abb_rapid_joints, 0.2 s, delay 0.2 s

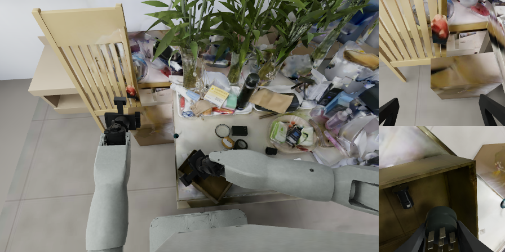R joints -28 -38 80 103 42 -29 49, 369 1 513, 23 26 -94, 76 56 33, 33. L joints -6 9 0 -98 1 41 0, 596 288 611, 78 8 -62, -1 -99 -14, 89. Torso joints -445. Base. Head -6 63. Camera 162 52 1324, 44 -5 -90, -10 -100 1
T_ROB_R: MoveAbsJ [-27.5,-37.7,79.8,102.8,41.5,-28.8,49.1], vmax, fine, tool0;
T_ROB_R: g_MoveTo 33.2;
T_ROB_L: MoveAbsJ [-5.8,8.7,-0.1,-97.7,0.5,40.7,-0.4], vmax, fine, tool0;
T_ROB_L: g_MoveTo 89.4;
Set_torso [-445.0];
Set_base [0.0,0.0,0.0];
Set_head [-5.9,63.4];

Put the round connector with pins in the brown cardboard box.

T_ROB_R: MoveAbsJ [-25.9,-35.5,80.5,95.6,41.6,-26.4,44.8], vmax, fine, tool0;
T_ROB_R: g_MoveTo 22.9;
